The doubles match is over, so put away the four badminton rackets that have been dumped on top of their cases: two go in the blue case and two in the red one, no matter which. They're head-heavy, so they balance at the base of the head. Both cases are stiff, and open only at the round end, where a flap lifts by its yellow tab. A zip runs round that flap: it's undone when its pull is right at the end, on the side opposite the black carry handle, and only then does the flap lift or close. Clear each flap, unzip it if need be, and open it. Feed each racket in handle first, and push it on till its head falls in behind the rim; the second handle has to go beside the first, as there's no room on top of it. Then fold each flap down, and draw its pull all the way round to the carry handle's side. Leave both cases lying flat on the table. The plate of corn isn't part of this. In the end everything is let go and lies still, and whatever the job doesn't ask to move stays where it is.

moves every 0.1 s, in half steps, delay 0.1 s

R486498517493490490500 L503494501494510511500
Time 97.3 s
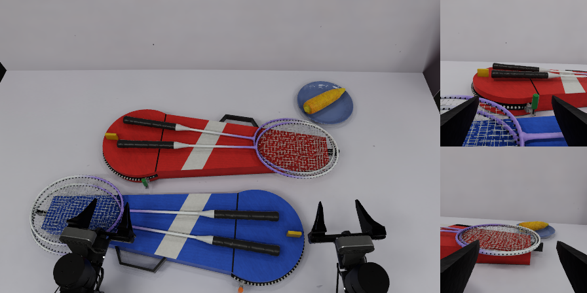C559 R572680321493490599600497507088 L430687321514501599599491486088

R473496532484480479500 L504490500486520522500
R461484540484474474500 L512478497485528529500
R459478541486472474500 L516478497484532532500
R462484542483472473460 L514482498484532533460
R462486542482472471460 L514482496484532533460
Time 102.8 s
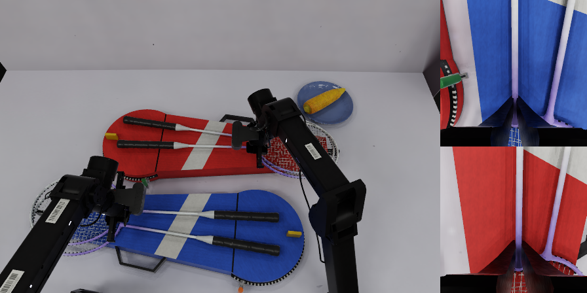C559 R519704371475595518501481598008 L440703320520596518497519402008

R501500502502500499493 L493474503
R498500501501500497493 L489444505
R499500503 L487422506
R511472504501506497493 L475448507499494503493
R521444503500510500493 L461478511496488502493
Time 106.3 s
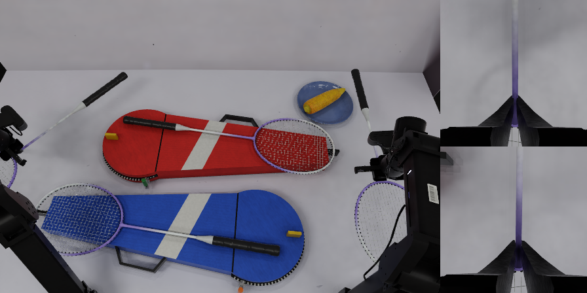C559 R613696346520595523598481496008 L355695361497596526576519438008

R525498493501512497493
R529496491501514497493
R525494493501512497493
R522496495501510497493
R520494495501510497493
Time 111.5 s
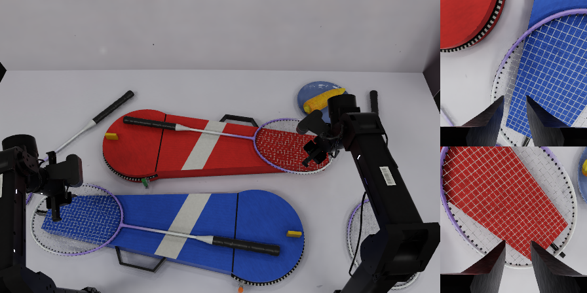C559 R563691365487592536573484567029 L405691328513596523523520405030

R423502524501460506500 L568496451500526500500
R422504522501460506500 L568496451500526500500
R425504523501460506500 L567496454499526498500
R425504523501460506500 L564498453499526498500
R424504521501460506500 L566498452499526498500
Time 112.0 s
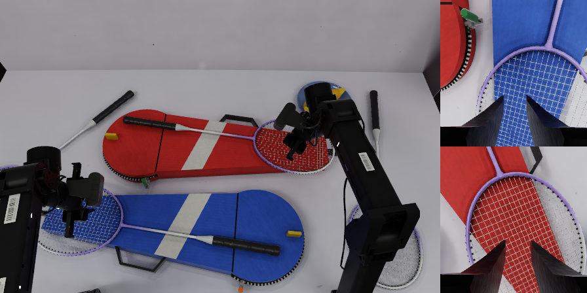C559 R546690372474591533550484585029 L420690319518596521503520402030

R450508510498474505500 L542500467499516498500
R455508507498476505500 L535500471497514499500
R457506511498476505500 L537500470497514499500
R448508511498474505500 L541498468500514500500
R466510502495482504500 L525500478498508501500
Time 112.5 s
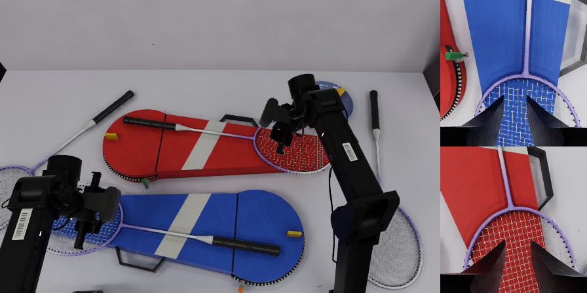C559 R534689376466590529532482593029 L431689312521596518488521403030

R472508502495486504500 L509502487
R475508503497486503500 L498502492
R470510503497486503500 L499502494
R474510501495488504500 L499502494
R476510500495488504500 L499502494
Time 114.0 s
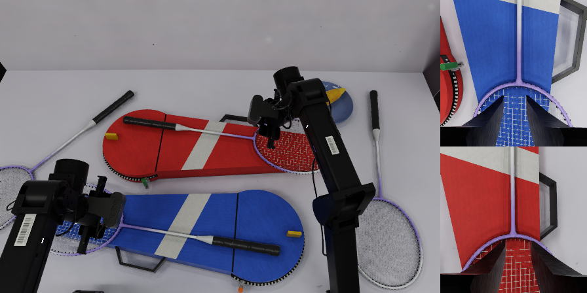C559 R525689379460589522517483597029 L433689310521596516486520403030

R497506497
hold
hold
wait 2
R490522502505500496500 L510522498512500497500
R483544506509500491500 L523542496523500496500
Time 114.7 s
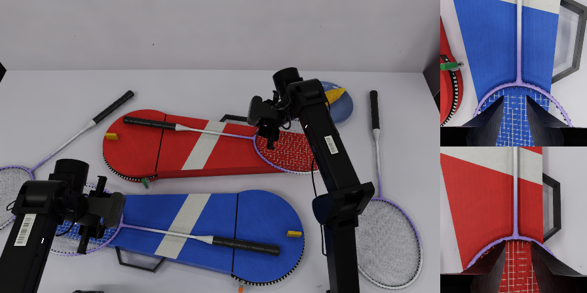C559 R524691378459589520516485598029 L433690309521596517486520403030

R479550512513502490500 L528548503528500494500
R482540519516502491500 L526544513528498494500
R489530520513504494500 L518536516520498495500
R492524517508504498500 L514528516511498499500
R494522516504504500500 L510524517506498499500
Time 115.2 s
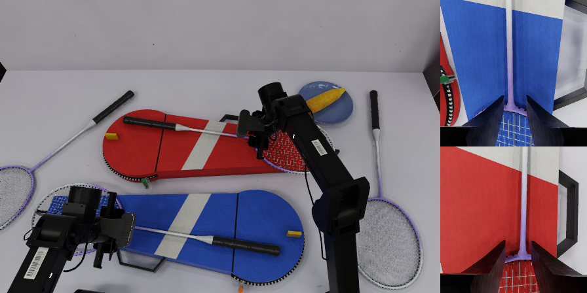C559 R519703379464590524513479597029 L438701308524592530486534407030

R493522514 L507526516
R495518509502502499471 L504516514504498498471
R500512504501502497471 L502512508502500499471
R503508503501502497483 L500508504500500500483
R505508502501502497493 L498508501498500501494
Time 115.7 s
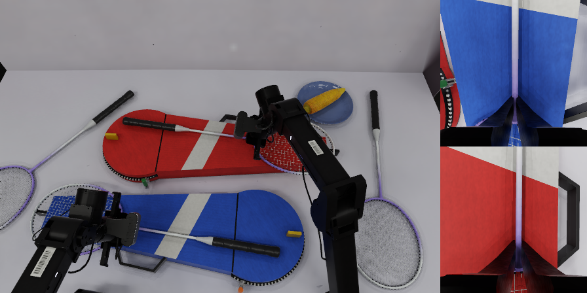C559 R518705381463589526514478596008 L440705310524591533487537408007

R505508502501502497493 L498508501498500501494
R505510502501502497493 L498510501500500500494
R516464501498508496493 L498460501
R527418501498514496493 L498412501499498503494
R549414493501520497493 L477410517501492502494
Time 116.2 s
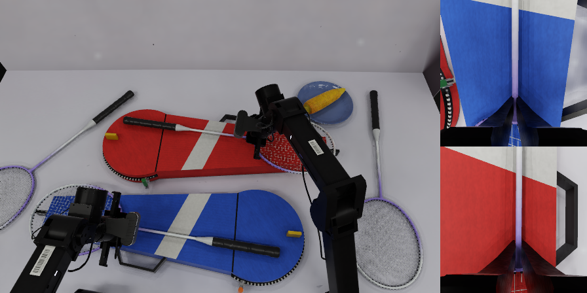C559 R519700381465590527516478596008 L440698310524592532487536408007

R568436485501524497493 L456444529501486502494
R554470489498520496493 L462478522499488503494
R556482488502522499493 L462486528503490501494
R559490480503526501493 L449490537504486498494
R575486481504532500493 L436492547504482500494
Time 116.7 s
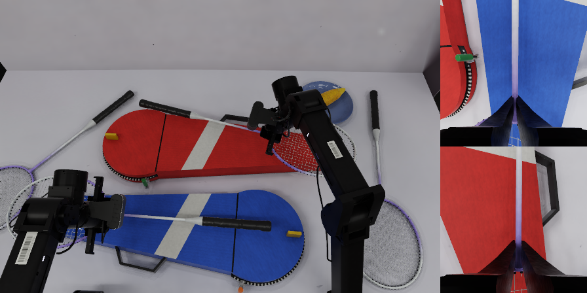C559 R530694377470591529529480593008 L431692315519592533497534406007

R577482487506534499493 L437490551506482499494
R576486483506534499493 L438490552506482499494
R575488481506534499493 L437490551506482499494
R576486483506534499493 L437490551506482499494
R576486483506534499493 L436490551504482500494
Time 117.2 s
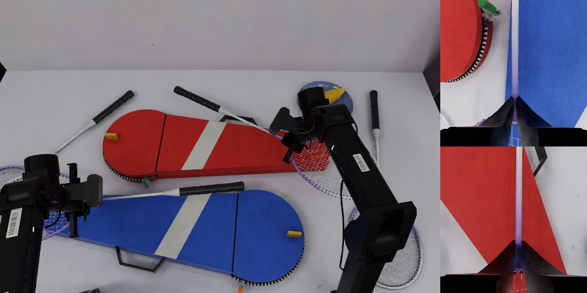C559 R549693371480591536553479582008 L414692325513593536515534407007

R576488483506534499493 L436490551504482500494
R577488480506534499493 L436492551505480502494
R577486480506534499493 L435492550505480502494
R577486480506534499493 L430492549505478502494
R577488480505536498493 L428494548505476502494
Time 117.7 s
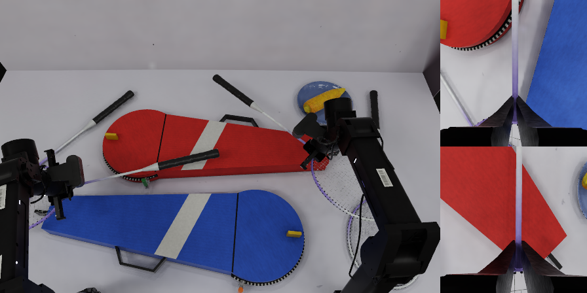C559 R565693366489591540570479568008 L401691334508592537528534410007

R577490480504536498493 L428494550503476503494
R578490478504538498493 L430494549503474503494
R578490478505538498493 L429494548503474503494
R577490476505536498493 L427496547504476500494
R578490478505534498493 L427498547504480500494
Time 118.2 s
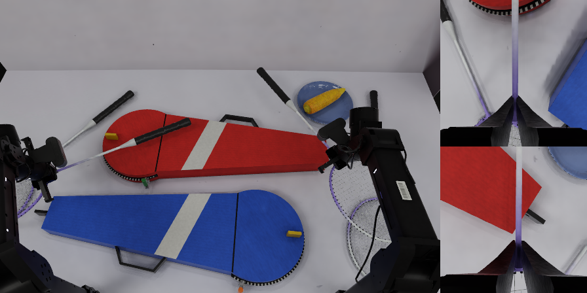C559 R582693360500591541586478547008 L386691344500592538544534417007

R577490476505532498493 L427498547503480501494
R577490476505530498493 L429498548503480501494
R577490476507530497493 L430500545503478501494
R577492476507530497493 L430504543503478501494
R577492476505532496493 L429504541501478502494
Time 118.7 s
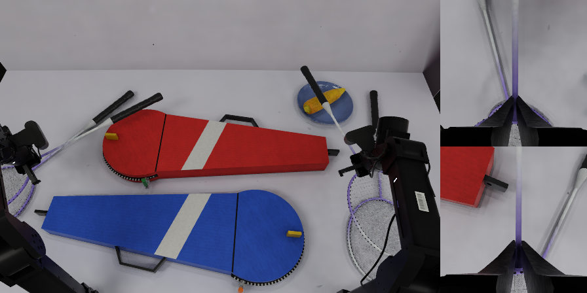C559 R601694353511591541595478523008 L368692355494592539558535427007

R579492475505532496493 L429504541501476502494
R578494473505534496493 L429504541500476500494
R577494471505534496493 L429504541502476499494
R550492484505522496493 L454504523500484500494
R546490486505520496493 L461506520500486500494
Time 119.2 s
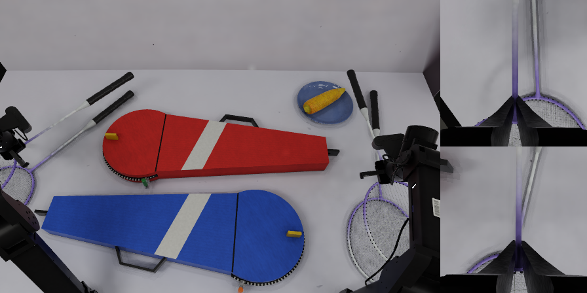C559 R615695347520591537597478503008 L354693364487592537569535436007

R544492486505520498493 L458504524501486502494
R552492483505522496493 L453506526503484501494
R533492490505516496493 L466506513500488500494
R527494492503512497493 L483502506
R529494491503512497493 L493502503
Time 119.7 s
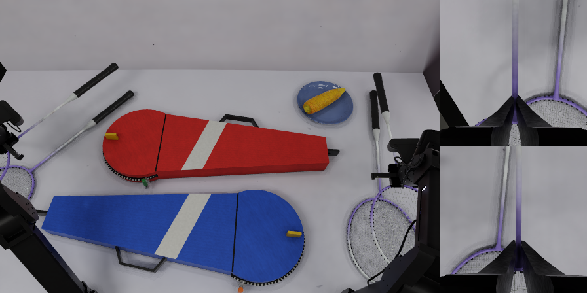C559 R623695344524590535597478490008 L347694368484592536574535443007

R531494490503512497493 L493502503
R528490494505512496493 L493502503
R524490495505510496493 L493502503
R524490495504510494493 L493502503
R524490495502510495493 L495500502
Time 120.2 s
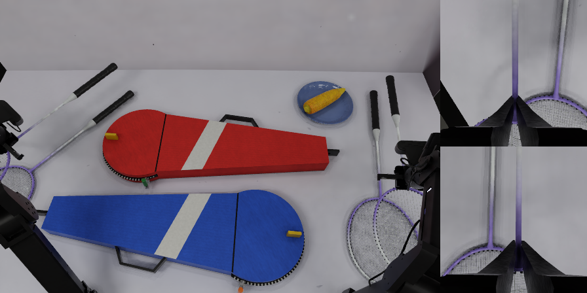C559 R628696342526590534596478484008 L347694368484592536575535443007

R524492495502510495493 L496498502
R518490496503508497493
R513488499505506496493
R511488499505504496493
R511488499502502495493
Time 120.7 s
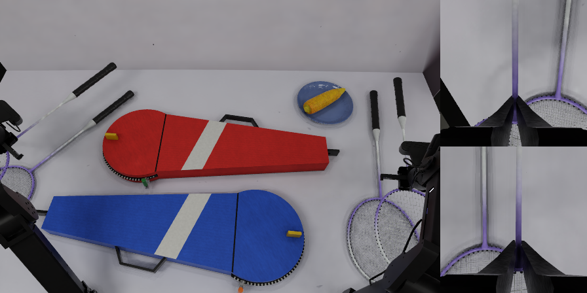C559 R630696341527590533596478481008 L346694368484592536574535443007

R511488499502502495493
R508488498
R506490499
R504492500
R503496501
hold
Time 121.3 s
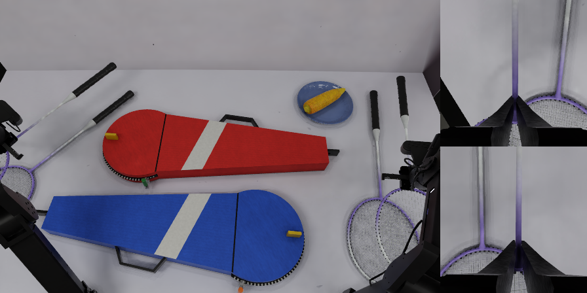C559 R631695341529590533595477480008 L346694368484592536574536444007

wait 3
R500526500 L501526502
R500550500 L500552500
R500568500 L500566500
R501570502 L499560503
R502566504 L497550503
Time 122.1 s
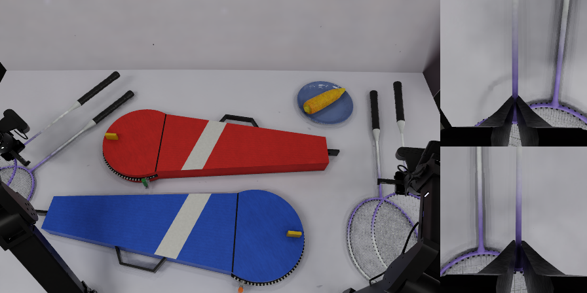C559 R630704341529589534595476480008 L347705368485593535575534443007

R502562504 L497546503
R502550504 L499538503
R501544502 L499532503
R500526500500500500523 L501516502503502501524
R500514500500500500523 L500504500501502502524
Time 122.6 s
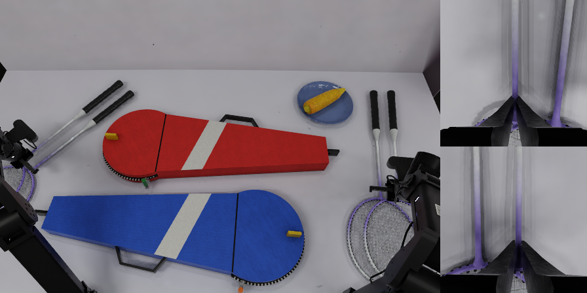C559 R631715341530589534595476480012 L347716368484592536575535444012

R499508498500500500518 L502500499500500500518
R497508497 L503500497
R496508495 L504500498
R497506497 L505500498
R497506497 L505500498
R497506497 L504500498
R497504497
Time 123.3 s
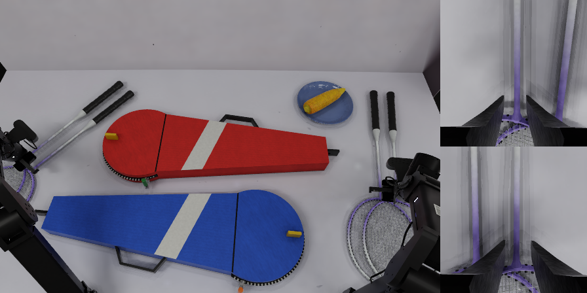C559 R631716341531589534595475479029 L346716368483592536574536444029

R493460494 L506458493
R489414490 L508414488
R463398477499494503500 L532398479502500499500
R439416462495490504500 L559416466498498496500
R426452454492486506506 L575454461494496492540
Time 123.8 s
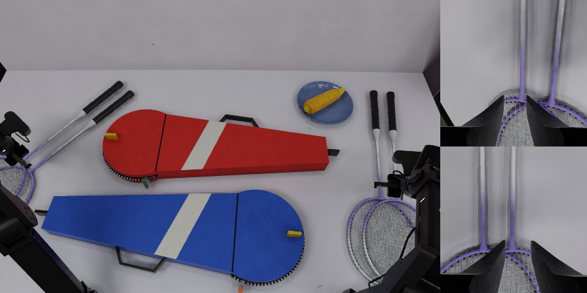C559 R627702339530589535595475481029 L350701365483591537574536444029

R431468459494486505506 L573476462492496493540
R434484462495484504500 L567492463493494494527
R433490460495484504500 L567498463493494494508
R432496461495482504500 L567500465495494494500
R432498461494482505500 L566500466495492494500
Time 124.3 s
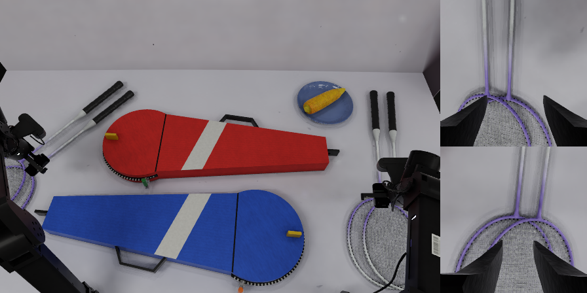C559 R610695328523591534597477495035 L369696356488594531578529444069

R432498463494482505500 L566498466496492495500
R432498463495484504500 L567500465496494495500
R433498460495484504500 L567500465496494495500
R433498460495486504500 L567500465495494494500
R435498459495486504500 L567498465495492494500
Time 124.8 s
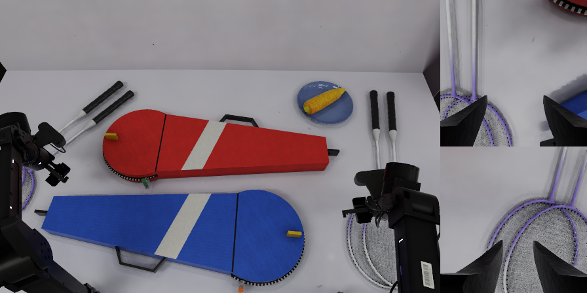C559 R596695321516593533598480509035 L383696348490596527581524446069

R435500459495486504500 L567500463495492494500
R437500458495486502500 L567500463496492495500
R437498458495486502500 L567500463496494495500
R439498458495488502500 L567498465495494494500
R439498458495488502500 L567500465495492494500
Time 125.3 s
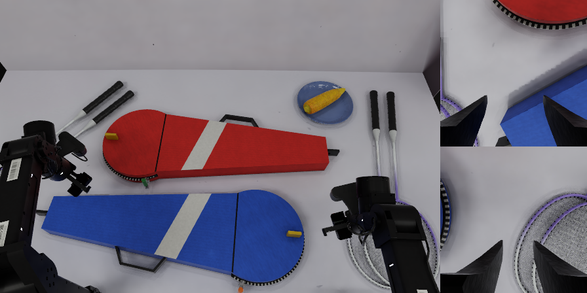C559 R580695312509594532596483523035 L400695340494597524583518448069

R439500458495488502500 L567500463493492494500
R441500457495488502500 L567500463494492496500
R441498457495490502500 L567500463496492495500
R442498459495490502500 L567500463496492495500
R442496459495490502500 L565498464495492494500
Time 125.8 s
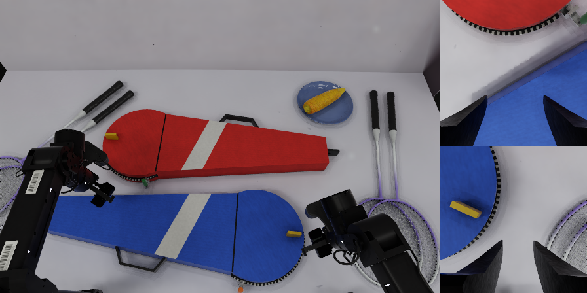C559 R563695301502596528592487538035 L418695331498598519586512450069

R441494461497490503500 L564500462495492494500
R441496461497490503500 L566500461495492494500
R443496462496490502500 L567500463495492494500
R443496462496490502500 L567500465495492494500
R442494465497490503500 L567498463495492494500
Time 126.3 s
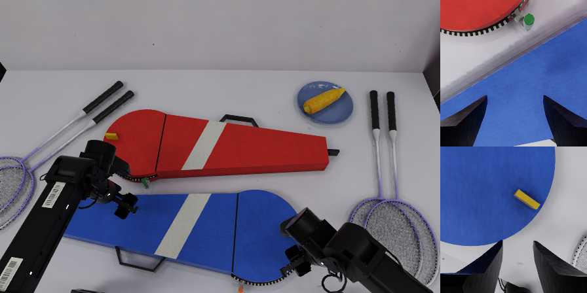C559 R547694292497597523586491550035 L434695322501599515588506453069

R442494465499490503500 L568500462495490494500
R440494464497488503500 L567502463493490494500
R440496464497488503500 L557522470496492495500
R438496465497488503500 L546540475497492497500
R437496463497488503500 L525548488
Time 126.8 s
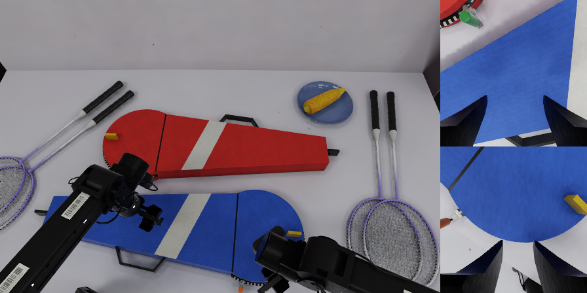C559 R534694284493598520580494560035 L448698315504599510590501456069

R437494463496488506500 L510548502
R443494467496488506500 L502540508
R450496472497490503500 L502530508
R459496477499492503500 L502526508
R476496487 L502524510
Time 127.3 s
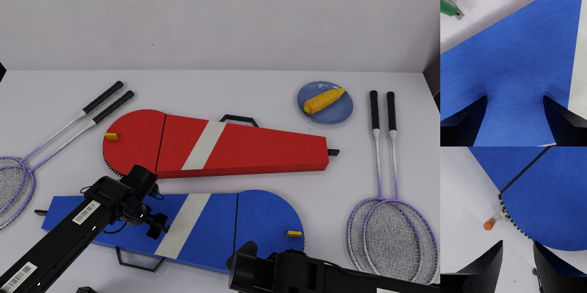C559 R520694276489598516573497568035 L450705313505599511591500458069

R482496489499496503500 L502522510
R482496489 L502522510
R480496489499496503500 L502522510
R483496492 L502522510
R485496491501496502500 L502522510
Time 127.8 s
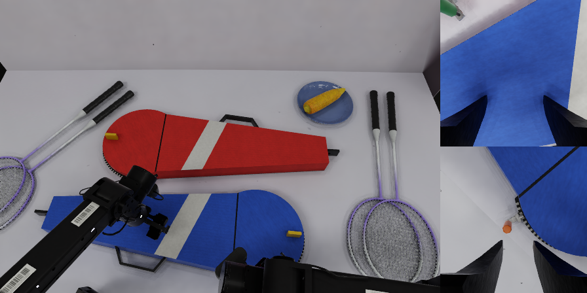C559 R515694273487598514571499571035 L450705313505599511591500458069

R485498491 L502522510
R486498493498496501500 L502522510
R486496493 L502522510
R491496495 L502522510
R497498499 L502522510
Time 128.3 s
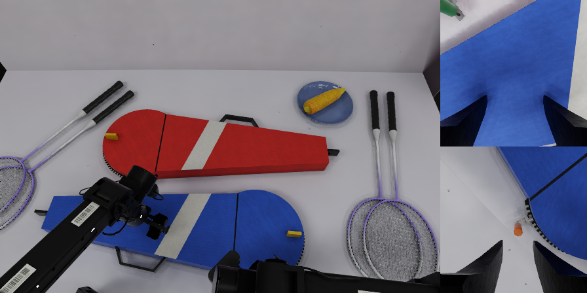C559 R512694271487598513569500572035 L450705313505599511591500458069

L502522510
L502522510
L502522510
L502522510
L502522510
L502522510
R499518503 L502522510
R500538504 L502522510
R498548505 L502522510
R494546507 L502522510
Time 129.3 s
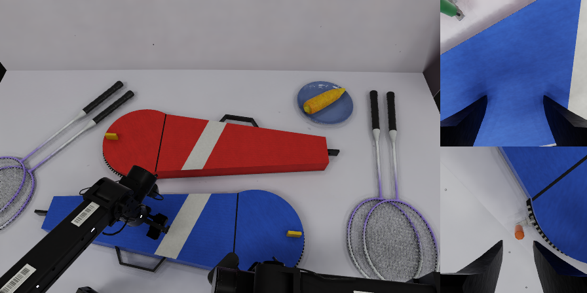C559 R512699271487598513569500572035 L450705313505599511591500458069

R493540508 L502522510
R493538508 L502522510
R494524505501500502472 L502522510
R497510503501500502472 L502522510
R499502503502500499483 L502522510
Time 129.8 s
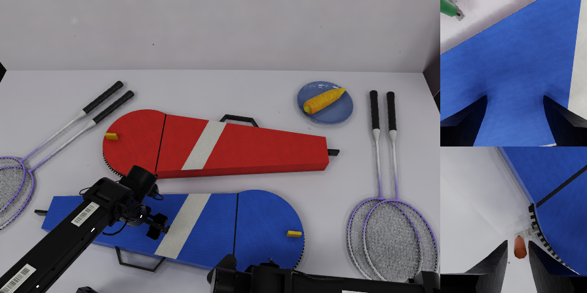C559 R511706272486598513569500572019 L450705313505599511591500458069

R498502501500500500495 L502522510
R499502498500500500495 L502522510
R497502499500500500495 L502522510
R523506492 L502522510
R549510487 L502522510
R572510485 L502522510
R583510489498502495490 L502522510
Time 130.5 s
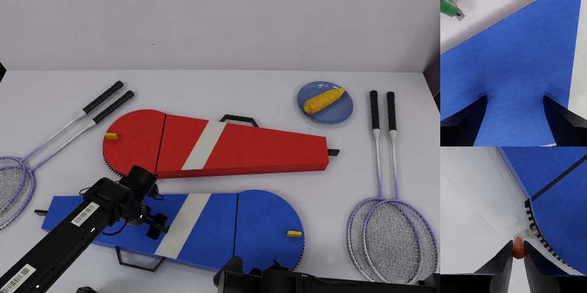C559 R515706271483597515569501573013 L450705313505599511591500458069

R586510496497502493490 L502522510
R589510501496502491490 L502522510
R587510508498502490490 L502522510
R587510513498502490490 L502522508
R586510520498502490490 L501522506
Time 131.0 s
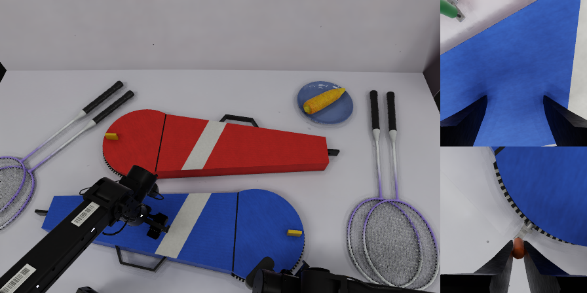C559 R531706272481597514569503572013 L450705313505599512591500458069

R584510525498500490490 L501522506
R579510532498498492490 L500522504
R575510534500496491490 L500522504
R568512539500496491490 L500522504
R565512545500496491490 L500522504
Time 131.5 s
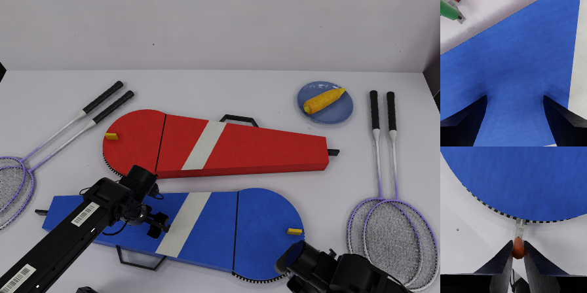C559 R547706279482597514571503571013 L450705314506599513591500459069

R558510550499494494490 L499522503
R551510554499492494490 L500522504
R543510555499492494490 L500522504
R536510559498492496490 L500522504
R528510562498494496490 L500522504
